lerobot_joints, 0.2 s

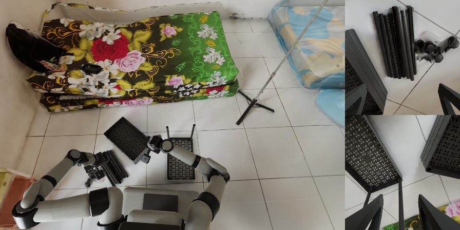R joints -43 24 -57 -115 -48 0 -98, 403 56 311, 12 -2 -99, 37 93 2, 43. L joints -23 104 -39 -120 -36 -37 -42, 294 382 253, 1 -2 -100, -58 82 -3, 89. Camera 43 -50 1379, 49 1 -87, 6 -100 2
{"right_j1.pos": -43.1, "right_j2.pos": 24.0, "right_j3.pos": -56.5, "right_j4.pos": -115.1, "right_j5.pos": -48.3, "right_j6.pos": -0.3, "right_j7.pos": -98.1, "right_grip.pos": 48, "left_j1.pos": -22.5, "left_j2.pos": 104.2, "left_j3.pos": -39.2, "left_j4.pos": -119.5, "left_j5.pos": -36.5, "left_j6.pos": -37.0, "left_j7.pos": -41.9, "left_grip.pos": 99}

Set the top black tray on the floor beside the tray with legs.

{"right_j1.pos": -42.5, "right_j2.pos": 12.5, "right_j3.pos": -60.9, "right_j4.pos": -101.6, "right_j5.pos": -50.9, "right_j6.pos": 6.3, "right_j7.pos": -94.2, "right_grip.pos": 48, "left_j1.pos": -17.6, "left_j2.pos": 104.0, "left_j3.pos": -40.4, "left_j4.pos": -110.8, "left_j5.pos": -38.8, "left_j6.pos": -35.2, "left_j7.pos": -35.4, "left_grip.pos": 99}
